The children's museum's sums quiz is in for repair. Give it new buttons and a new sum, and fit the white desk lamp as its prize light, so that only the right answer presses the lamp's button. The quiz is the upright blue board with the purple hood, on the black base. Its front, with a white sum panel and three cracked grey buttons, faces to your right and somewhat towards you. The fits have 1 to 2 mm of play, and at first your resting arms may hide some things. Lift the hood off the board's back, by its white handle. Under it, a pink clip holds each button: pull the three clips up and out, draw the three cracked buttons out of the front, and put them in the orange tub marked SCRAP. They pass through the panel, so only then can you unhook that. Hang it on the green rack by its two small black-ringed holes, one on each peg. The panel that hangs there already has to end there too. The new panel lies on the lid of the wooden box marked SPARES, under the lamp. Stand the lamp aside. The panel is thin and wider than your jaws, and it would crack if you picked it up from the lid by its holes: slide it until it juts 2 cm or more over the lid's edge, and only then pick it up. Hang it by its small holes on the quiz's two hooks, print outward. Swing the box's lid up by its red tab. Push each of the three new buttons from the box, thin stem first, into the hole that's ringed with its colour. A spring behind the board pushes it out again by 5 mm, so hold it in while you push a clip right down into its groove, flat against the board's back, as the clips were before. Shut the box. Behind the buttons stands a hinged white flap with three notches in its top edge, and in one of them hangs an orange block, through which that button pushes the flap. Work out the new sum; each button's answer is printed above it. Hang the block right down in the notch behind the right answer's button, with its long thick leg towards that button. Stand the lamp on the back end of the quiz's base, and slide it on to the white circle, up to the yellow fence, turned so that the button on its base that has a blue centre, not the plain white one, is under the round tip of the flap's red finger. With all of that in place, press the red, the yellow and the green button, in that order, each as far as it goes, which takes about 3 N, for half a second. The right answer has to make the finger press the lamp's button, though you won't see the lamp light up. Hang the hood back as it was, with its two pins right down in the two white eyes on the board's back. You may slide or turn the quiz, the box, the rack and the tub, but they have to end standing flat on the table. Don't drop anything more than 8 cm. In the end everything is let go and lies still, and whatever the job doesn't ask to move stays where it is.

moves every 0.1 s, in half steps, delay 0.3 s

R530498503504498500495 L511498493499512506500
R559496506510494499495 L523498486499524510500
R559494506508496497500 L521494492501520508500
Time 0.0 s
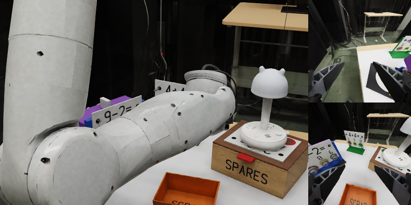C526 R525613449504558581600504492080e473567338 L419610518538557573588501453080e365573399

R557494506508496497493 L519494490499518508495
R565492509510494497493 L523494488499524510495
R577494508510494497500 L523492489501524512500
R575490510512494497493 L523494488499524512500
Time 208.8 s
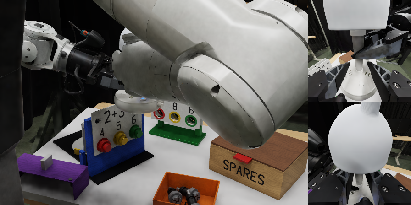C526 R492581460492535593600501508022e522535329 L493589458594531484482501402050e361534467

R500492504 L502500500498500500460
R500492502 L500500502500500500464
R500494502 L500500504500500500480
R498494502 L498502504500500500480
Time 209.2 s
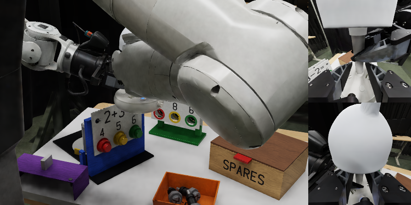C526 R492581460492535593600501508022e522535329 L494589457594531483482501402021e362536467

R498494502 L498502504500500500480
R498494502 L498502504
R498494504 L498502504
R498494504 L498502504
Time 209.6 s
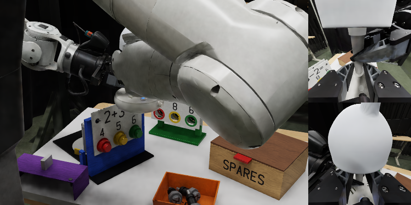C526 R492581460492535593600500508022e522535329 L495589457594531483482501402022e362536467

R500494502 L498502504
R500494502
R500494502
R500494502
R500494502
R500494502
R500494502
R498494502
R498496502
R498496502
R498496502
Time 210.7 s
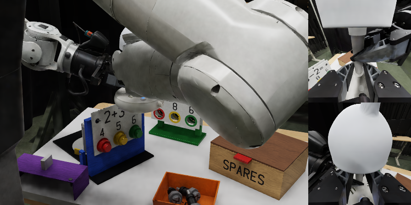C526 R493581460492535593600500508022e522535329 L495589457594530483482501402022e362536467

R498496502502500500529
R498496502502500500529
R500500500500500500522 L502496498
R502506498 L507486489
R502506498 L507488491
R502508498 L507490491
R502508498 L507490491
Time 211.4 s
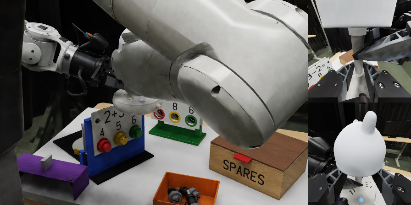C526 R492579461492533594600500509049e522534328 L494591459593532484483501401022e362536467

R502508498 L505490491
R502508496 L505490493
R505504467 L505490493
R506498439 L505490493
R497510432492498501500 L505490493
R492532428490492501500 L505490493
R492540426492488501500 L505490493
R497544438490494501500e464472460 L504492496
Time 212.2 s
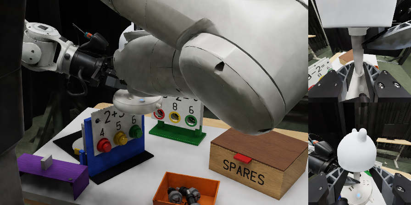C526 R494576454492532594600499509049e521527323 L494591459593532484483501401022e362536467

R493558471492490501490e487508491 L504496520500494500490
R490570499494484501490 L507498544500488500490
R489574513496478496494 L506498558502486500490
R495542513500486496500 L504498538500492500490
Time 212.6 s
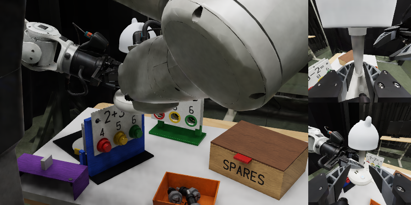C526 R491583443484535592599501517045e519521319 L494590459594531484484500401022e362536467

R496542515500486496489 L494498541500492500490
R485560514498482498489 L486496556502488500490
R492568519498480496494 L482496572502484500490
R500538518502488498500 L489496549502490500490
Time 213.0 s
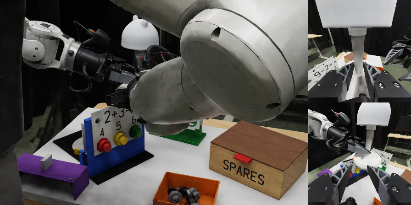C526 R488595445473537589596501529035e522527325 L495590467595531491491500400022e362536467

R500538518502488498489e488542517 L476496543502492500490e479504490
R487560513498482498489 L463496548500490498490e466502487
R490570519498482498494 L452502555500488500490
R498540518500490498500 L469502533500494500490
